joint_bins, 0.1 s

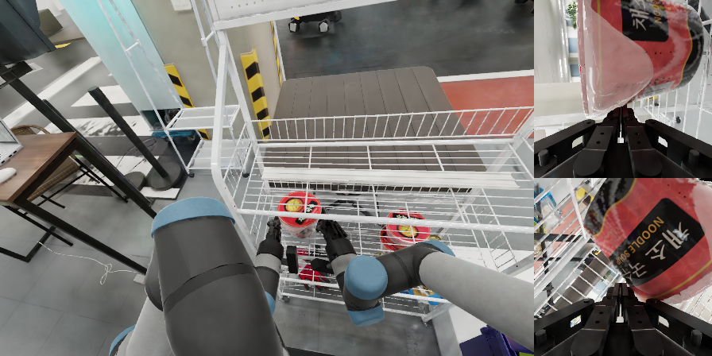R joints -155 -62 115 -49 94 49, 564 39 749, 93 35 -6, -19 62 76, 2. L joints -233 -48 140 -248 -38 -290, 532 187 745, 97 2 -26, -26 -1 -97, 1. Camera 183 32 1400, 60 26 -75, 18 -97 -19

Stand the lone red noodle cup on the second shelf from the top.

128 129 128 127 128 128 5 128 129 128 127 128 128 1
